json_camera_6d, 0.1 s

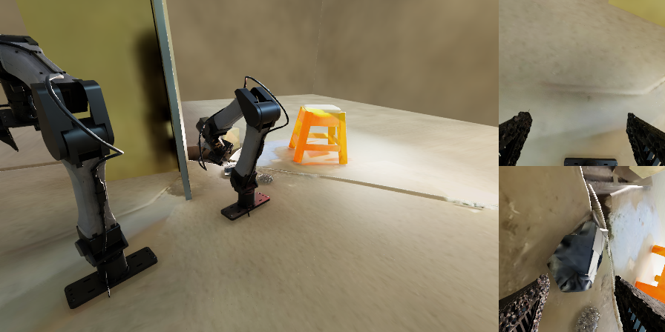R -115 -36 1097, 16 40 90, 49 -83 28, 67. L -563 -64 633, -32 69 65, 72 -27 64, 94. Camera 509, 0 -92 -40
{"right": {"position": [-0.115, -0.036, 1.097], "rotation": [-0.855, -0.400, 0.329, 0.492, -0.825, 0.277], "gripper": 0.067}, "left": {"position": [-0.563, -0.064, 0.633], "rotation": [-0.619, -0.673, 0.404, 0.716, -0.273, 0.642], "gripper": 0.094}}

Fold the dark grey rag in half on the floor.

{"right": {"position": [-0.099, -0.066, 1.087], "rotation": [-0.737, -0.578, 0.350, 0.674, -0.667, 0.317], "gripper": 0.081}, "left": {"position": [-0.563, -0.064, 0.633], "rotation": [-0.619, -0.673, 0.404, 0.716, -0.274, 0.642], "gripper": 0.094}}
